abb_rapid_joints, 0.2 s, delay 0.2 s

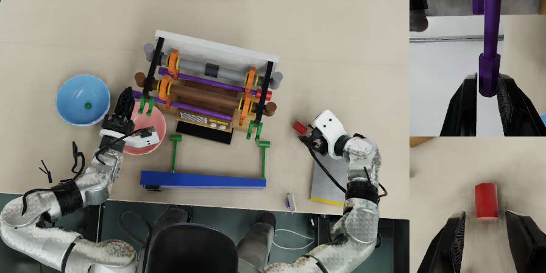R joints -56 -56 59 52 48 0 58, 363 -221 21, 41 58 -70, 80 -60 -2, 36. L joints -43 84 -64 -31 0 41 32, 358 195 155, 99 -13 -2, -2 1 -100, 17. Camera 77 -5 940, 26 3 -97, 13 -99 0
T_ROB_R: MoveAbsJ [-55.9,-56.1,58.9,51.9,48.5,0.2,58.1], vmax, fine, tool0;
T_ROB_R: g_MoveTo 36.1;
T_ROB_L: MoveAbsJ [-42.9,84.2,-64.3,-31.1,0.2,41.1,31.9], vmax, fine, tool0;
T_ROB_L: g_MoveTo 16.6;

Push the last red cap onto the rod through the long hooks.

T_ROB_R: MoveAbsJ [-57.2,-52.0,59.4,57.1,47.2,-1.5,58.2], vmax, fine, tool0;
T_ROB_R: g_MoveTo 35.1;
T_ROB_L: g_MoveTo 1.1;
